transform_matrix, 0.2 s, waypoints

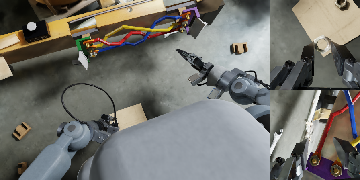R 341 -268 243, 82 41 -39, 23 40 89, 42. L 182 93 111, 7 -41 -91, -77 56 -31, 25. Camera 101 23 1206, 16 -6 -98, -35 -94 0
right matrix: -0.519 0.226 0.824 0.341 0.820 0.403 0.406 -0.268 -0.240 0.887 -0.395 0.243; gripper: 0.042
left matrix: -0.634 -0.770 0.069 0.182 -0.723 0.559 -0.405 0.093 0.273 -0.307 -0.912 0.111; gripper: 0.025

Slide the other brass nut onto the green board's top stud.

right matrix: -0.604 0.296 0.740 0.318 0.767 0.466 0.440 -0.236 -0.214 0.834 -0.509 0.225
left matrix: -0.636 -0.731 0.247 0.217 -0.740 0.488 -0.463 0.090 0.218 -0.477 -0.851 0.148; gripper: 0.000
